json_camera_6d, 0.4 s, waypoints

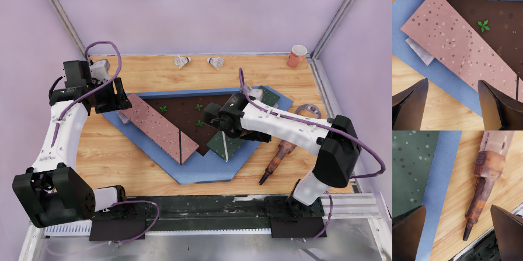R 208 5 768, 57 -12 81, 82 14 -55, 82. L -266 -92 782, 20 -22 96, 97 -11 -23, 62. Camera 838, 0 -46 -89
{"right": {"position": [0.208, 0.005, 0.768], "rotation": [0.044, -0.982, -0.182, 0.821, 0.139, -0.554], "gripper": 0.082}, "left": {"position": [-0.266, -0.092, 0.782], "rotation": [-0.157, -0.970, -0.185, 0.967, -0.113, -0.228], "gripper": 0.062}}

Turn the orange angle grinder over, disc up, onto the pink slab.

{"right": {"position": [0.324, -0.030, 0.831], "rotation": [0.279, -0.960, -0.025, 0.562, 0.184, -0.807], "gripper": 0.084}, "left": {"position": [-0.337, -0.105, 0.753], "rotation": [-0.290, -0.911, -0.292, 0.953, -0.248, -0.172], "gripper": 0.062}}
